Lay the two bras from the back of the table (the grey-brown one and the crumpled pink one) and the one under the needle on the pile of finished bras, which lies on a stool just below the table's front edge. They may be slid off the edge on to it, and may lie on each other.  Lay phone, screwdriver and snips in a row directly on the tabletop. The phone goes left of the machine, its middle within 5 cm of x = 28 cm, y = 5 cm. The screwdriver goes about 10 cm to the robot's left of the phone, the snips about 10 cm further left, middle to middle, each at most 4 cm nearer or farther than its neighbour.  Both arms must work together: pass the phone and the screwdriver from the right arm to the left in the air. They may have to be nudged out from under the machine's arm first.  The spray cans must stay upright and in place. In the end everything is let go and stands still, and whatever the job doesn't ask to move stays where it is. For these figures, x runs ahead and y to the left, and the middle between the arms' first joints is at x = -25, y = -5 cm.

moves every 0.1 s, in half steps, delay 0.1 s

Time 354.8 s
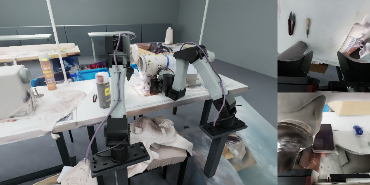C527 R526614501469507595595500531086 L470592472480594527580500559086

R500504500500500500460
R500504500500500500460
R500504500500500500460
R500504500500500500460
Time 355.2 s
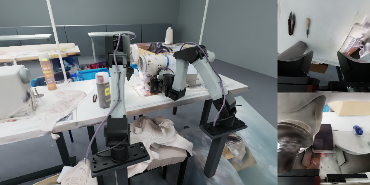C527 R526614501469507595595499531076 L470592472480594527580500559086

hold
hold
hold
hold
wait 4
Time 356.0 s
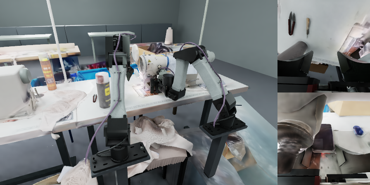C527 R526614501469506595595499531077 L470592472480594527580500559086

hold
R502502492
R505504485
R506504480
R510504475
R515504472
R512504474
R511504472
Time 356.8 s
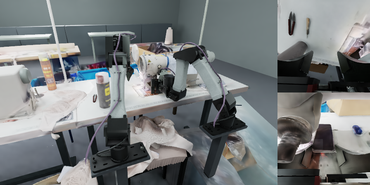C527 R527614500469506595595500531077 L470592472480594527580500559086

R511504472496502498490
R511504472494502499490
R507504477493502497490
R506504480493502497490
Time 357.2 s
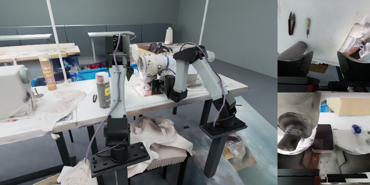C527 R527614498469505595595500532077 L470592472480594527580500559086

R506504480493502497490
R506504480493502497490
R506504480493502497490
R503502486496502498490
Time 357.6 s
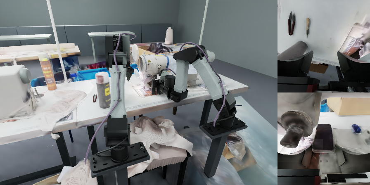C527 R528614497468506595595500532077 L470592472480594527580500559086

R503504493
R502504499
R502504499
hold
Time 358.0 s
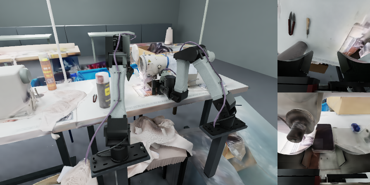C527 R528614496469506595595500531076 L470592472480594527580500559086

R502502499497500499514
R500502500497500499511
R500502500497500499510
hold
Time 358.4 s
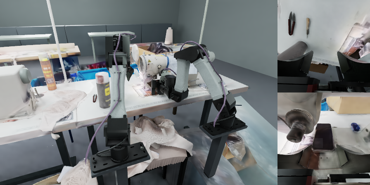C527 R528614496469508595595500531085 L470592472480594527580500559086

R497502507
R495500510502498499500
R492498517
R490498522
R491500527
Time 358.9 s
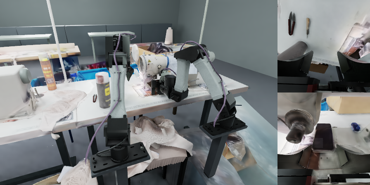C527 R528614496470508595595500531086 L470592472480594527580500559086

R493500526
R492500524
R494500520
R497500518
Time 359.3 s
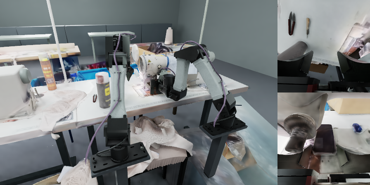C527 R526614498470509595595500531086 L470592472480594527580500559086

R498500515
R498500515
R498500515
R498500515
R499500513
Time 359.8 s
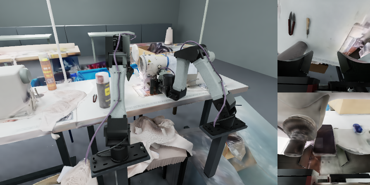C527 R526614498469509595595500531086 L470592472480594527580500559086

R500500507
hold
hold
hold
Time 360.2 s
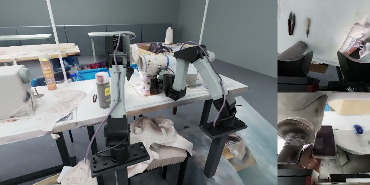C527 R526614500469508595595500531086 L470592472480594527580500559086

hold
hold
hold
R503500501500500500460
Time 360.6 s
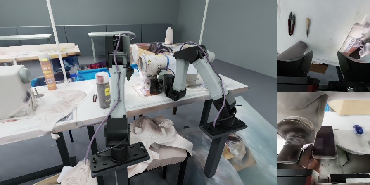C527 R526614500469507595595500532086 L470592472480594527580500559086

R503500501500500500460
R502500499500500500460
R502500499500500500460
R502500499500500500460
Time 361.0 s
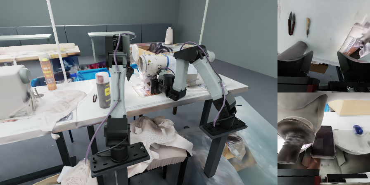C527 R526614500468507595595499532077 L470592472480594527580500559086

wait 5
R505498492
R506496487
R510494475
R514490465
R517482452494502499490
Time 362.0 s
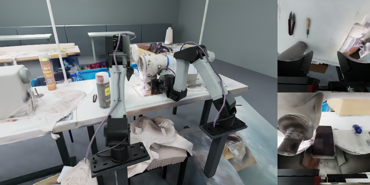C527 R527614498468507595595500532077 L470592472480594527580500559086

R522472444493502497490
R519468432492500498490
R516462431
R516458424497502502490
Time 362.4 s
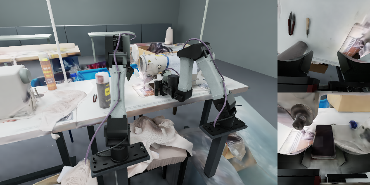C527 R532613489467513594594497533077 L470592472480594527580500559086

R518452423499502506490
R512452443503504508490
R512446448505506511490
R513440445506506513490
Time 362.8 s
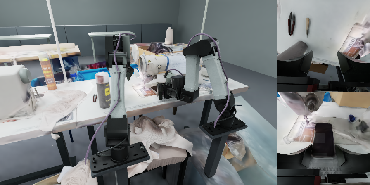C527 R536613476466520592593494536077 L470592472480594527580500559086

R511440453505506516490
R499436449507506519490
R488432446508506521490
R487432456509506522490
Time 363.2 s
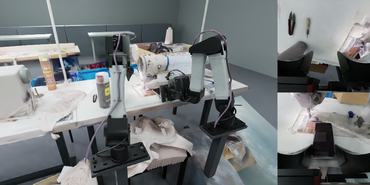C527 R538612465465524590592491539077 L470592472480594527580500559086

R461432472511506526490
R441434485513506528490
R438436492511506526490
R416432494514502529490
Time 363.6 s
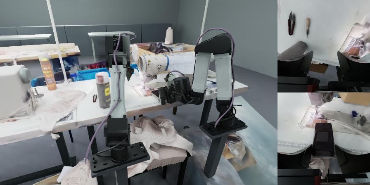C527 R534611457461525588590490543077 L470592472480594527580500559086

R409434498512504530490
R417438500511506529490
R412442496510504527490
R412442496510504527490
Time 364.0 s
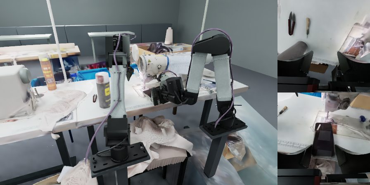C527 R522609454455523587587490548077 L470592472480594527580500559086

R418444497507504526490
R413442500508502528490
R409440505508502528490
R414442506508502528490
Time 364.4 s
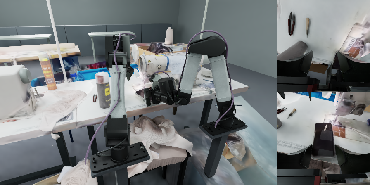C527 R510609453452521585585490551077 L470592472480594527580500559086

R409442512510500527490
R405440522510498527490
R418440520509498525490
R417438526509496525490
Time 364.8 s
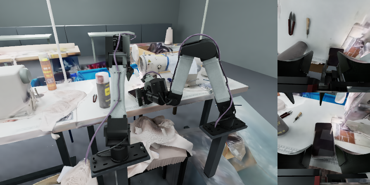C527 R500609454450520584585492553077 L470592472480594527580500559086

R417438529509494525490
R417440529509494525490
R425438531510494524490
R434436527510494524490
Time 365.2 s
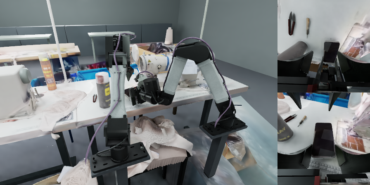C527 R491610457447518583583492555077 L470592472480594527580500559086

R438434525509496525490
R443432522509496525490
R448432519509496525490
R453432515509498525490
